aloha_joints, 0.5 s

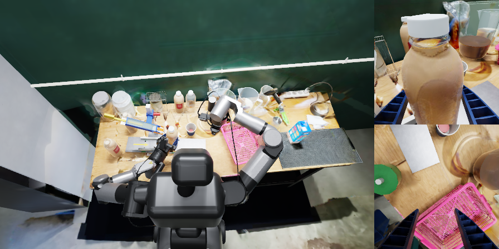R joints -107 -70 74 -100 -104 91 -100, 404 -182 288, 14 1 -99, 91 -39 13, 55. L joints -18 60 -53 -129 -40 40 4, 430 95 157, 87 -45 -20, -45 -89 0, 72. Camera -181 -18 1344, 51 1 -86, -1 -100 -2
[-0.319, 1.048, -0.921, -2.244, -0.696, 0.692, 0.077, 0.71, -1.873, -1.221, 1.296, -1.741, -1.812, 1.586, -1.747, 0.54]

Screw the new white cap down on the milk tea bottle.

[-0.376, 1.015, -0.949, -2.252, -0.660, 0.704, 0.122, 0.55, -1.873, -1.221, 1.296, -1.741, -1.812, 1.586, -1.747, 0.55]
